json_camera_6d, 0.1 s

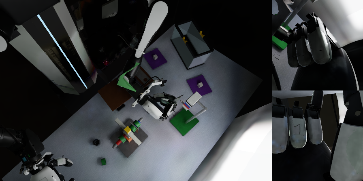R -269 337 709, 75 5 66, -24 -90 35, 44, tips 39 102 69, 40 34 75, 23 74 8, 39 72 -5, 53 72 -17. L 171 49 768, 71 0 70, 33 88 -34, 1, tips 32 -87 67, 31 -58 69, 19 -74 9, 32 -73 -5, 47 -73 -20. Camera 857, 0 -36 -93
{"right": {"position": [-0.269, 0.337, 0.709], "rotation": [-0.614, 0.422, 0.666, -0.243, -0.905, 0.349], "gripper": 0.044, "thumb": [0.039, 0.102, 0.069], "index": [0.040, 0.034, 0.075], "middle": [0.023, 0.074, 0.008], "ring": [0.039, 0.072, -0.005], "little": [0.053, 0.072, -0.017]}, "left": {"position": [0.171, 0.049, 0.768], "rotation": [0.615, -0.473, -0.631, 0.334, 0.881, -0.335], "gripper": 0.001, "thumb": [0.032, -0.087, 0.067], "index": [0.031, -0.058, 0.069], "middle": [0.019, -0.074, 0.009], "ring": [0.032, -0.073, -0.005], "little": [0.047, -0.073, -0.020]}}

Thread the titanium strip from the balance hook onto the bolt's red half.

{"right": {"position": [-0.269, 0.337, 0.709], "rotation": [-0.615, 0.423, 0.666, -0.245, -0.905, 0.349], "gripper": 0.048, "thumb": [0.039, 0.101, 0.069], "index": [0.040, 0.034, 0.075], "middle": [0.023, 0.074, 0.008], "ring": [0.039, 0.072, -0.005], "little": [0.053, 0.072, -0.017]}, "left": {"position": [0.171, 0.048, 0.767], "rotation": [0.610, -0.479, -0.631, 0.337, 0.878, -0.340], "gripper": 0.000, "thumb": [0.032, -0.087, 0.067], "index": [0.031, -0.058, 0.069], "middle": [0.019, -0.074, 0.009], "ring": [0.032, -0.073, -0.005], "little": [0.047, -0.073, -0.020]}}
